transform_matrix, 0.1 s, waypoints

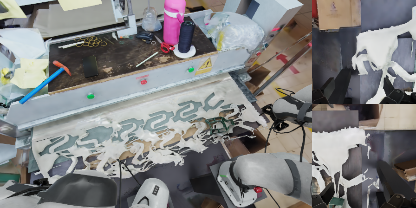R 194 -546 177, 1 2 -100, -100 0 -1, 88. L 199 668 175, 2 0 -100, 100 -1 2, 88. Camera 79 181 1010, 46 -15 -88, -31 -95 0
right matrix: 0.005 -1.000 0.005 0.194 -1.000 -0.005 0.016 -0.546 -0.016 -0.006 -1.000 0.177; gripper: 0.088
left matrix: 0.006 1.000 0.024 0.199 1.000 -0.006 0.004 0.668 0.004 0.024 -1.000 0.175; gripper: 0.088

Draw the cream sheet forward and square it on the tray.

right matrix: -0.002 -1.000 0.000 0.192 -1.000 0.002 -0.002 -0.544 0.002 0.000 -1.000 0.181
left matrix: -0.007 1.000 -0.007 0.196 1.000 0.007 -0.003 0.672 -0.003 -0.007 -1.000 0.175; gripper: 0.087
